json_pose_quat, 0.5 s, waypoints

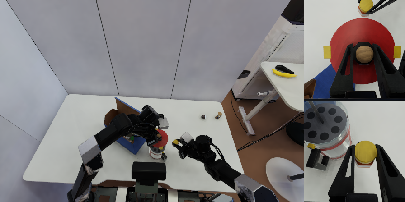R 257 -139 123, 57 63 -53, 74 -67 0, 28. L 248 -41 206, 16 -58 -80, -96 -27 0, 28. Camera -45 -3 853, 62 1 -78, 5 -100 3
{"right": {"position": [0.257, -0.139, 0.123], "rotation": [0.196, -0.798, -0.356, -0.445], "gripper": 0.028}, "left": {"position": [0.248, -0.041, 0.206], "rotation": [0.194, 0.756, -0.571, 0.254], "gripper": 0.028}}

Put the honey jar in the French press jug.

{"right": {"position": [0.207, -0.111, 0.146], "rotation": [0.209, -0.781, -0.371, -0.456], "gripper": 0.017}, "left": {"rotation": [0.194, 0.757, -0.570, 0.253], "gripper": 0.000}}
